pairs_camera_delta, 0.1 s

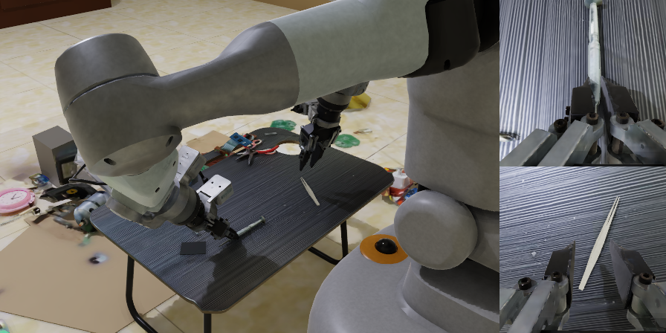R 128 -4 1183, -22 75 63, 82 -21 53, 28. L -31 140 1055, 47 40 79, 71 36 -60, 8. Camera 658, 0 -87 -50

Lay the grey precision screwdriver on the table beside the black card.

R: position x=+5 y=+15 z=+1 rotation rx=-1.0 ry=+11.2 rz=+2.5 grip=-1 | L: position x=+0 y=+3 z=+0 rotation rx=-0.4 ry=-0.1 rz=+0.1 grip=-8
